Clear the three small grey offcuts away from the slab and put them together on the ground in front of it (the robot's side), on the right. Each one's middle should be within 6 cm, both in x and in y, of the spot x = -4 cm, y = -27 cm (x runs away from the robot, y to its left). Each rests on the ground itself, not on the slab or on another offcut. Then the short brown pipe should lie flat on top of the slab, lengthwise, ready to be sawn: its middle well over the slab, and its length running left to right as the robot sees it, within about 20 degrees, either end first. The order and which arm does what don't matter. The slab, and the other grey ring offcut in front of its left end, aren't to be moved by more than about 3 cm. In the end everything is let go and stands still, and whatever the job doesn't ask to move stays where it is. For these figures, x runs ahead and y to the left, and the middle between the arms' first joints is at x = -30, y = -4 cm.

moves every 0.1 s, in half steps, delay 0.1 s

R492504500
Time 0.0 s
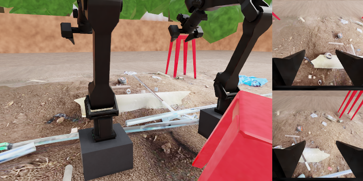C515 R558497503471561574593500536087 L442500456470565570592501538087

R481508498
R460518496
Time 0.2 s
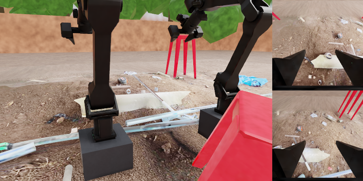C515 R557498502471561574593500536087 L442500456470565570592501538086

R446526494498502500500
R425538491491504498494
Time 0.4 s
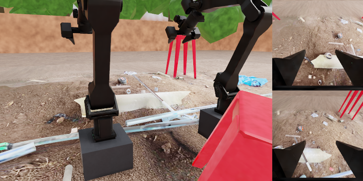C515 R553500502472561574593500536087 L442500456470565570592501538086

R412546489489508496494
R403552485487510494494
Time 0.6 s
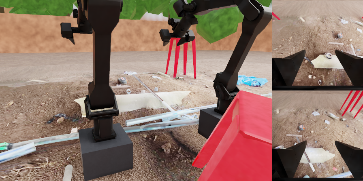C515 R545504501474564572594499535080 L442500456470565570592501538086

R401556483485510495500
R401560483481510496491
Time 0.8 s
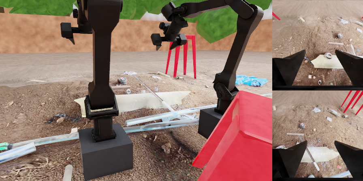C515 R535509499478568570595499531075 L442500456470565570592501538086

R403564483480512494500
R405566482480512494490
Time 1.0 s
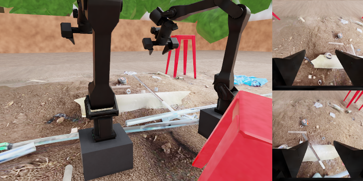C515 R526516497482573566596498528069 L442500456470565570592501538086

R407568484480512494500
R411572485480512494490
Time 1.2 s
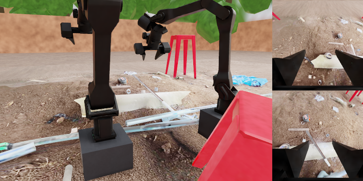C515 R516523495487578562597497524062 L442500456470565570592501538086

R412574487480512494500
R416580488480512494492
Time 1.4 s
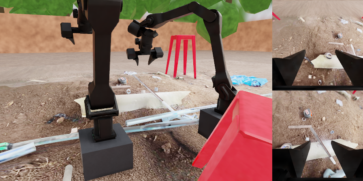C515 R507530494492582557598496520055 L442500456470565570592501538086

R419584492482510493500
R428584498485508495493
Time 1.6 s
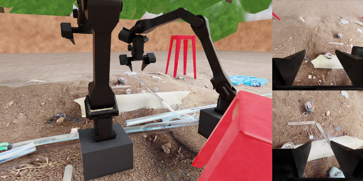C515 R499539493496586552599495516050 L442500456470565570592501538086

R440582504487508496500
R459568510491506498495
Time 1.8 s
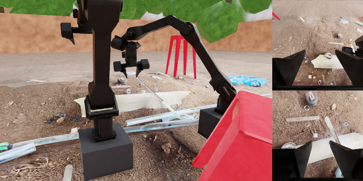C515 R493547492499588547599493514046 L442500456470565570592501538086

R474556515496504499500
R486538513
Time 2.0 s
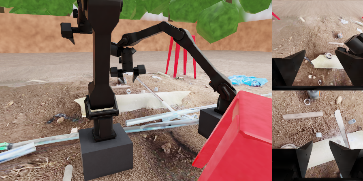C515 R489555493502589545599492511044 L442500456470565570592501538086

R494526511
R497512505
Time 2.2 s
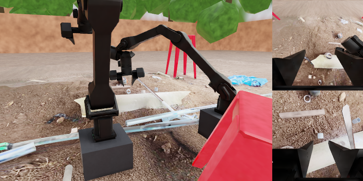C515 R488558494502590544599492511043 L442500456470565570592501538086

R498504502
hold
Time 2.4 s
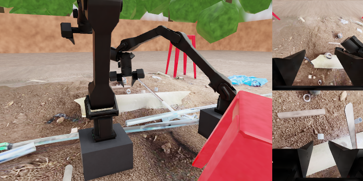C515 R488559495502590544599492511043 L442500456470565570592501538086

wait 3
R501508506498504502496
R502518512499508504500
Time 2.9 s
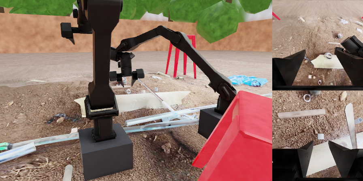C515 R488559495502590544599493511042 L442500456470565570592501538086

R501524514498506502495
R501528516500504502500
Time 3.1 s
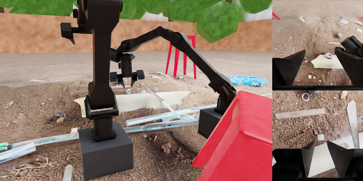C515 R488561497502590544599494508037 L442500456470565570592501538086

R501530516
R501530516
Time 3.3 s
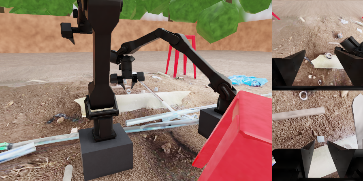C515 R488564498502590544600495507036 L442500456470565570592501538086

R501524514
R500520510
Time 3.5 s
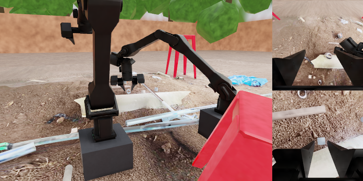C515 R489567500502590544600495507036 L442500456470565570592501538086

R499512506500500500464
R500508502500500500464
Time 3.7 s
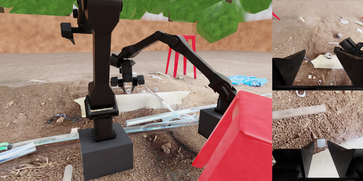C515 R489569501502590544600495507029 L442500456470565570592501538086

R500502502500500500479
R502502500500500500483
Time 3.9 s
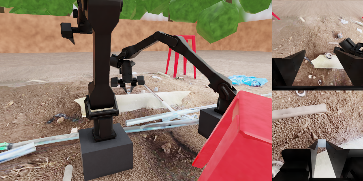C515 R489569501502590544600495507018 L442500456470565570592501538086

R500500500500500500483
R500502500500500500483
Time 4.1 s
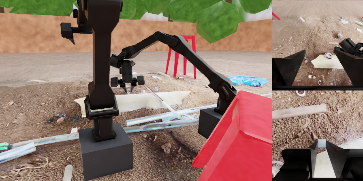C515 R489569501501590544600495507018 L442500456470565570592501538086

R501492494
R506482487
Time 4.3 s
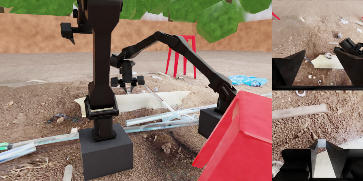C515 R489569501502590544600495507018 L442500456470565570592501538086

R513468475500498500490
R521456463500494500490
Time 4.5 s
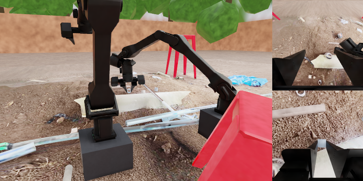C515 R490567499502590544600495507018 L442500456470565570592501538086

R546456446502484502490
R569464435504476501490
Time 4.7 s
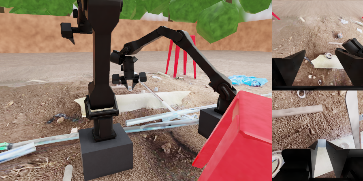C515 R493563495500590544599495510018 L442500456470565570592501538086

R591482433506468501490
R600492437506464501490
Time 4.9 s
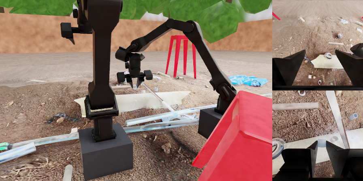C515 R500559488496589545598495519018 L442500456470565570592501538086

R609506446506460501490
R611512453509456502490
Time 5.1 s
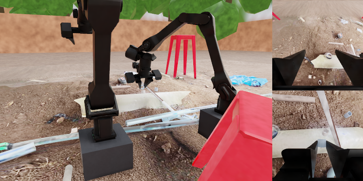C515 R511559482489588546595495532018 L442500456470565570592501538086

R613522463509456502490
R615526471508456500490
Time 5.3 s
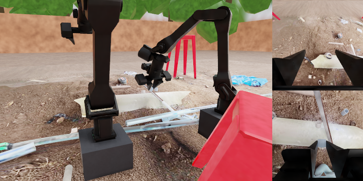C515 R522560478481587546589495545018 L442500456470565570592501538086

R615532483508458500490
R616536487509460502490
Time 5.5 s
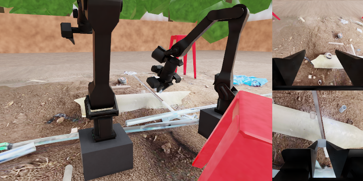C515 R534563476474586544581495558018 L442500456470565570592501538086

R609542497507466503490
R600546502506470501490
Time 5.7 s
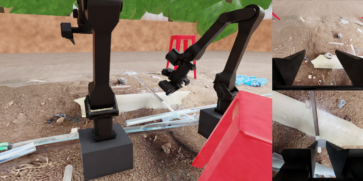C515 R545566475467585542573494568018 L442500456470565570592501538086

R577544507504478501490
R559542509504484499490
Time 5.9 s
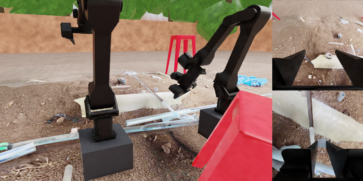C515 R554571475463584540566494575018 L442500456470565570592501538086

R532534508502492502490
R515528505
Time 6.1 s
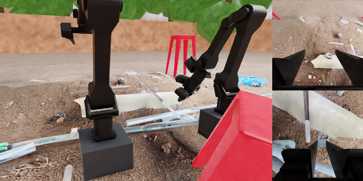C515 R559575476461583539563494578018 L442500456470565570592501538086

R503514504
R502506502
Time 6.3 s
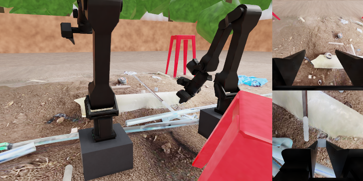C515 R560577476460583539562494578018 L442500456470565570592501538086

hold
hold
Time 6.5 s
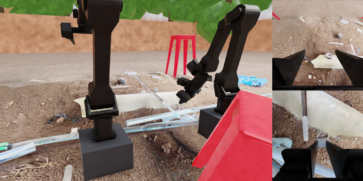C515 R561578476460583538562494578018 L442500456470565570592501538086

hold
R496506503500502500490
R495512503500504500490
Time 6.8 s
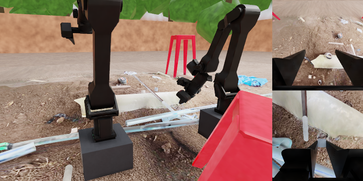C515 R560578476460583538562494578018 L442500456470565570592501538086

R495522505498508500490
R493530507498512502490
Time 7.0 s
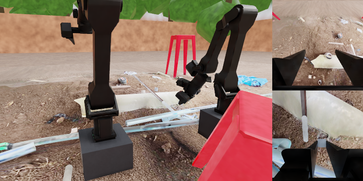C515 R560579477460583539563494577018 L442500456470565570592501538086

R493530507498514502490
R495528505498514502490
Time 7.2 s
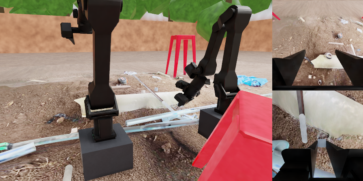C515 R559582477461583540567495574018 L442500456470565570592501538086

R498520502500508500490
R500514500
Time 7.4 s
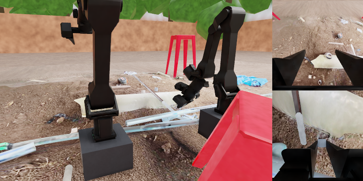C515 R559585478463583542570496571018 L442500456470565570592501538086

R500508500500500500521
R500504500500500500521
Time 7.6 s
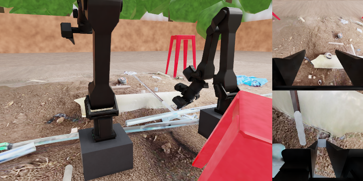C515 R559586478463583542570495571018 L442500456470565570592501538086

R500500500500500500520
hold
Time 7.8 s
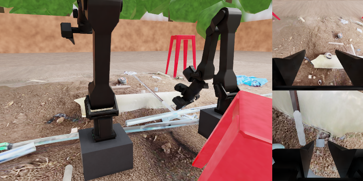C515 R559586478463583542570495571039 L442500456470565570592501538086

hold
hold
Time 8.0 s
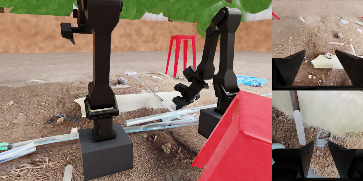C515 R559586478463583542570495571039 L442500456470565570592501538086

hold
R500488500
R501478496
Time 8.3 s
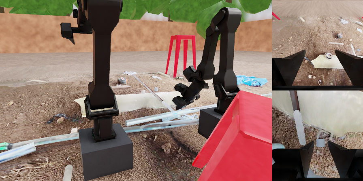C515 R559586478463583542570495571039 L442500456470565570592501538086

R495456493498508500500
R490438492498516498500
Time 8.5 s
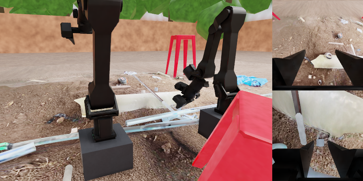C515 R558583477463583542570495571039 L442500456470565570592501538086

R469424496493532497500
R451420500491544498500
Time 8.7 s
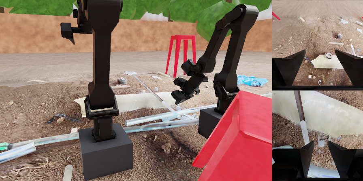C515 R557576477467584543575496566039 L442500456470565570592501538086

R434426507491554498500
R433440511491558496500
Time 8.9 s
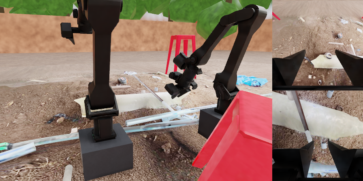C515 R551568477475585546585496553039 L442500456470565570592501538086

R429452514491558496500
R431458514489558496500
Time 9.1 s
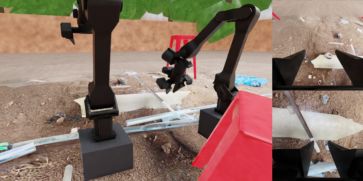C515 R544563478487587547594495535039 L442500456470565570592501538086

R429464514489556496500
R430468516489558494500
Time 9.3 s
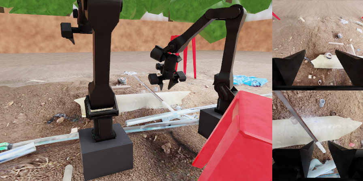C515 R537559480497589546598494517039 L442500456470565570592501538086

R424474519491558496500
R423476521491558496500
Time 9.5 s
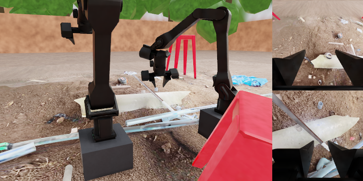C515 R530556481508590542600492497039 L442500456470565570592501538086

R415482525491554496505
R411486526489552494505
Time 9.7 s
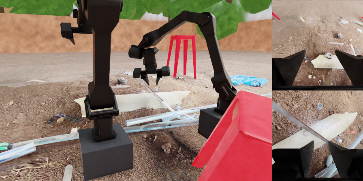C515 R521554484518591537597490478039 L442500456470565570592501538086

R423498525491540496500
R442508524496530499500
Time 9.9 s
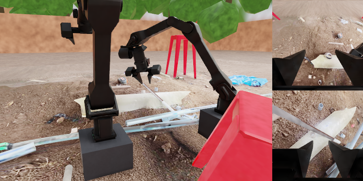C515 R512553486526592531592487462043 L442500456470565570592501538086

R469520518498514498500
R486520513
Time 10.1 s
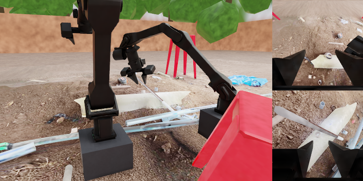C515 R507554489529592528588486455043 L442500456470565570592501538086

R497514507
R498506502
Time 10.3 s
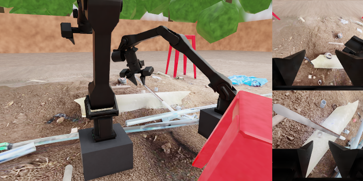C515 R506556490529592527587486454043 L442500456470565570592501538086

hold
hold
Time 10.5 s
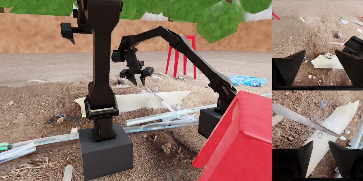C515 R506557490529592527587486454043 L442500456470565570592501538086

R505510503500504500500
R508520509502506502500
R510530510502506502493
